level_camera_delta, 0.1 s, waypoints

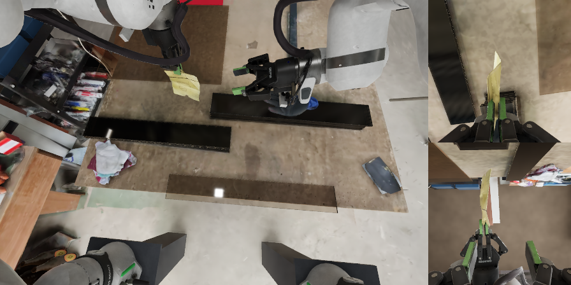R 47 454 366, -95 32 7, -8 0 -100, 66. L -135 462 427, -1 100 0, 21 0 98, 9. Camera 675, -4 93 36, 100 4 0

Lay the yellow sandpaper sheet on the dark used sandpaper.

R500500499501499499499 L549461462499491499492
